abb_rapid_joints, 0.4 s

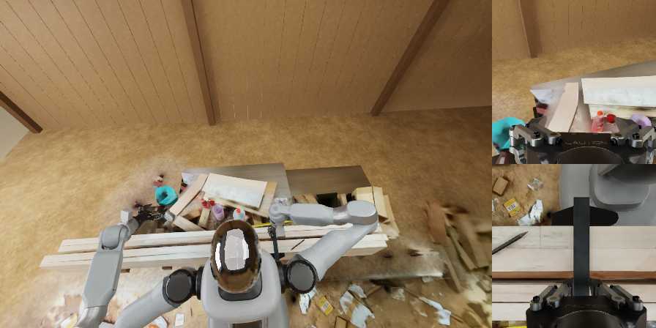R joints -135 -32 85 130 -13 19 -68, 256 -191 229, -9 0 -100, 0 100 0, 24. L joints 130 -28 -104 -113 -66 35 30, 417 457 410, 75 -29 -59, -35 -94 1, 101. Camera -109 -35 1417, 62 -1 -78, -6 -100 -3
T_ROB_R: MoveAbsJ [-135.1,-31.6,85.1,130.0,-13.1,19.4,-68.4], vmax, fine, tool0;
T_ROB_R: g_MoveTo 24.3;
T_ROB_L: MoveAbsJ [130.4,-28.2,-104.2,-113.0,-65.8,35.3,30.1], vmax, fine, tool0;
T_ROB_L: g_MoveTo 101.0;

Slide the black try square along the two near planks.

T_ROB_R: MoveAbsJ [-133.9,-26.1,83.6,130.0,-15.4,24.4,-68.6], vmax, fine, tool0;
T_ROB_R: g_MoveTo 20.1;
